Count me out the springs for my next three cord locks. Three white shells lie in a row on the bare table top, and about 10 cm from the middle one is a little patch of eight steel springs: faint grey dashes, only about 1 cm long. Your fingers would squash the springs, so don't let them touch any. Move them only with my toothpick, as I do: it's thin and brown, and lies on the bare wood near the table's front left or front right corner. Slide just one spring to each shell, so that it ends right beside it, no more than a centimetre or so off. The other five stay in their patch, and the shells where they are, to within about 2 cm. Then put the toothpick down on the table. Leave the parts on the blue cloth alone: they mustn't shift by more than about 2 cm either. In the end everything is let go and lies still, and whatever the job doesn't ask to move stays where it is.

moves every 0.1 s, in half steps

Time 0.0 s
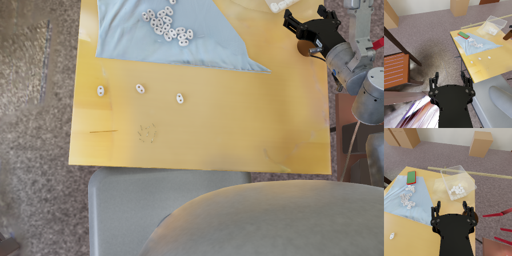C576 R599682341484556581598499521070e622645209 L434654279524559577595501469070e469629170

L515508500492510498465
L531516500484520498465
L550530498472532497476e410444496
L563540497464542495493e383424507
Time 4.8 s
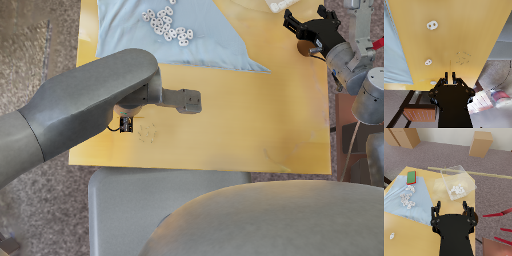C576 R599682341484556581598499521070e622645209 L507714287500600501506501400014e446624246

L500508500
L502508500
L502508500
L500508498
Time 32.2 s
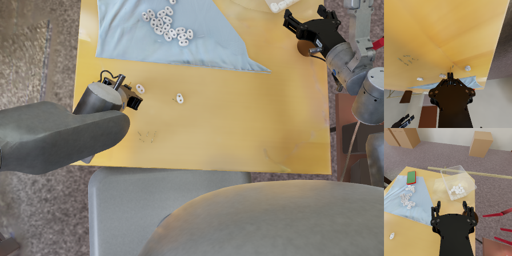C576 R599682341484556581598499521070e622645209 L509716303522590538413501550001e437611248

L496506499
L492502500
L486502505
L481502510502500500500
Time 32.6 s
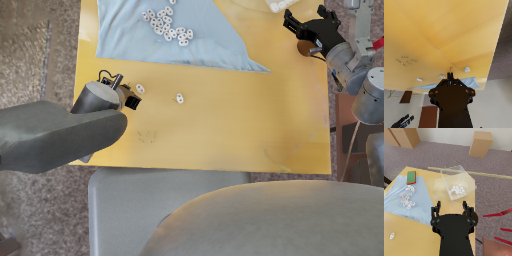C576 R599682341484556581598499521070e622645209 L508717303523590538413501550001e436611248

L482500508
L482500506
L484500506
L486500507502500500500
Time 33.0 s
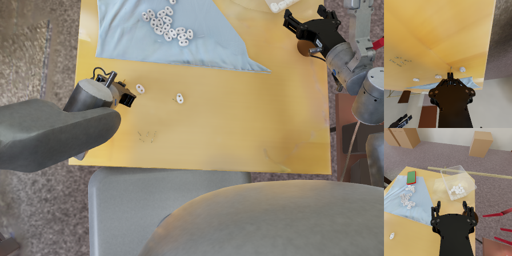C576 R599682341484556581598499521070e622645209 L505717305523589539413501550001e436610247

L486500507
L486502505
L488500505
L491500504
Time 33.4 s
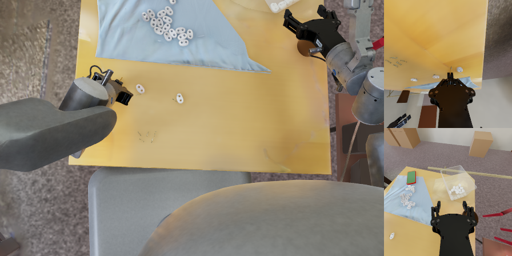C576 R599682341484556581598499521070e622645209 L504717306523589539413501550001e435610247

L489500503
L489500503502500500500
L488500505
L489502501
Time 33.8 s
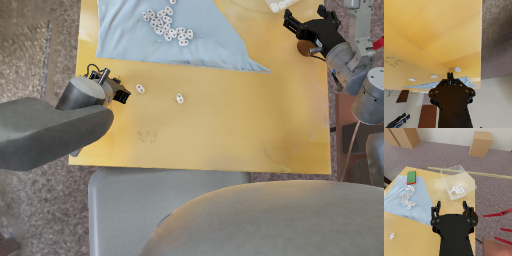C576 R599682341484556581598499521070e622645209 L503717306523589540413500550001e435609247

L492502500
L494500500
L498492500
L500486498
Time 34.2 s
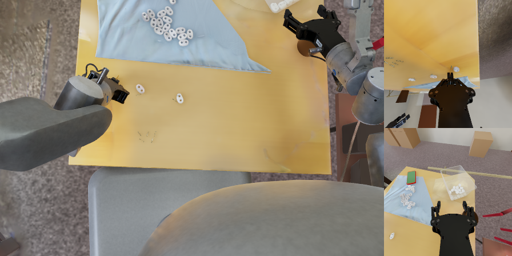C576 R599682341484556581598499521070e622645209 L502716306523589540413500550001e434609247

L502488499
L500494500
hold
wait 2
L506496508
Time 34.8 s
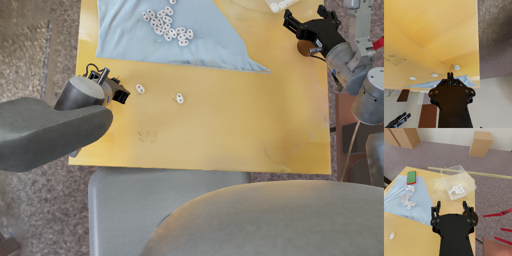C576 R599682341484556581598499521070e622645209 L502715306523589540413500550001e434609247

L512494511
L515494514500500498500
L512496511
L509498506
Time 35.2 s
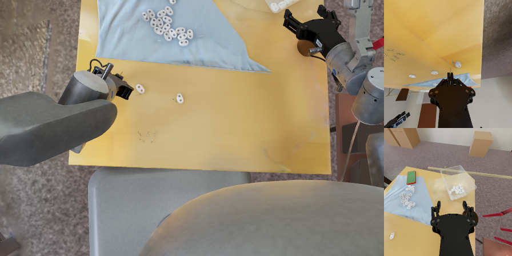C576 R599682341484556581598499521070e622645209 L504714308523589540413500549001e435609248

L509500506
L508502508
L510502511502500499500
L510502509
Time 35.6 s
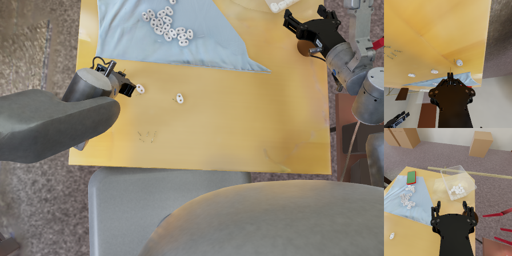C576 R599682341484556581598499521070e622645209 L506714310524588540413501549001e436610249

L509504506
L509504504
L509504504
L509504504
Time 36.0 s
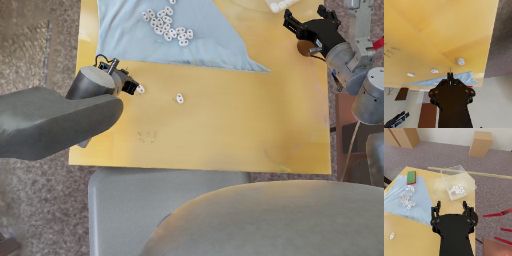C576 R599682341484556581598499521070e622645209 L507715311524588541413501550001e437610250

L507504504
L505504503
L505504503
L508506502
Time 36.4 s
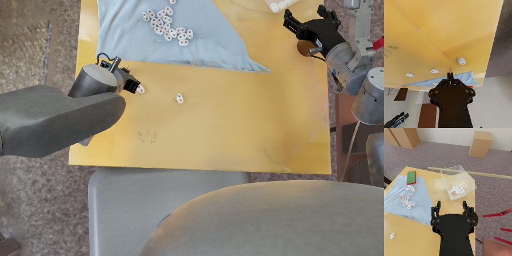C576 R599682341484556581598499521070e622645209 L508715312524588541413500549001e438611250

L510506502
L506504501
L504506501
L502508499
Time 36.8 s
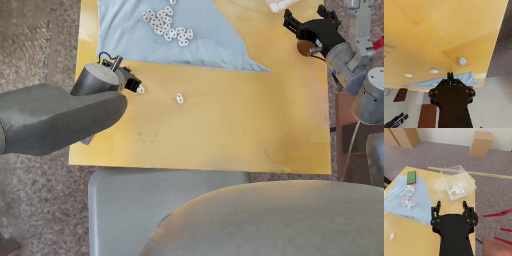C576 R599682341484556581598499521070e622645209 L508716313523588541413500549001e439611251

L505506497
L503504497
L503502497
L503502497
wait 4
L500500500500502500514
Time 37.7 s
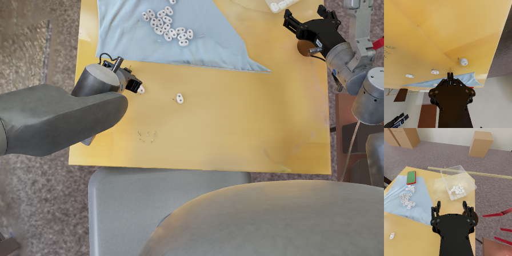C576 R599682341484556581598499521070e622645209 L509716312524588541413501550003e439612251

L500500500500502500510
L498490501500500500512
L500480502500500500506
L498454493502500500528
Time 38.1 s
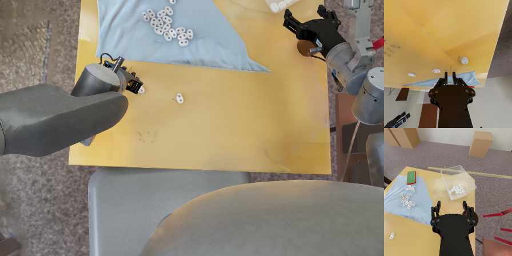C576 R599682341484556581598499521070e622645209 L509714311524588540414501550020e438610250

L496430484502498500525
L494422482500498498516
L496422483
L496452493
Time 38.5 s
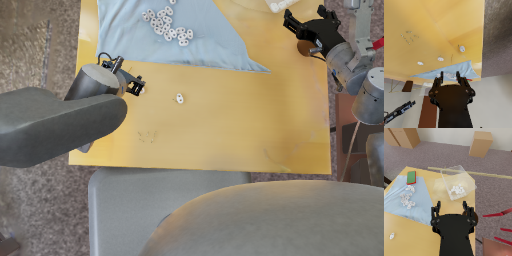C576 R599682341484556581598499521070e622645209 L509700307524588540413501550040e432605247

L498482501
L497496503
L498496501
hold
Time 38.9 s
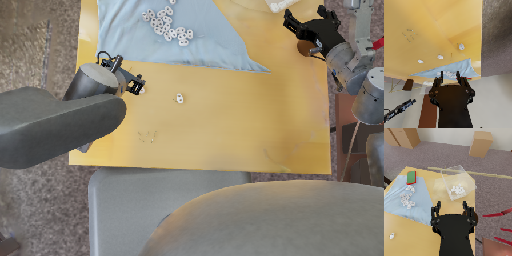C576 R599682341484556581598499521070e622645209 L509699307524588541413501550040e431604246

hold
hold
hold
hold
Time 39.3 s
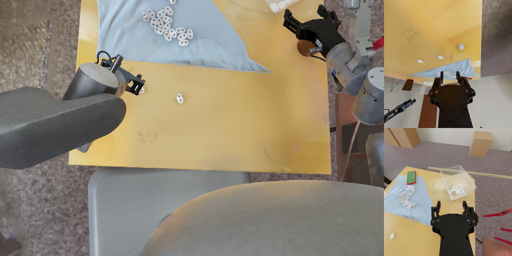C576 R599682341484556581598499521070e622645209 L508699307524588541413501550040e431604246

hold
hold
hold
hold
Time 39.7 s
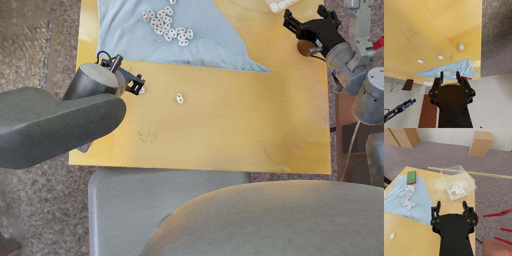C576 R599682341484556581598499521070e622645209 L508699307524588541413501550040e431604246

hold
hold
hold
hold
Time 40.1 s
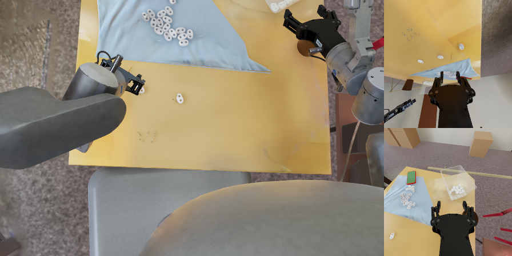C576 R599682341484556581598499521070e622645209 L508699307524588541413501550040e431604246

done
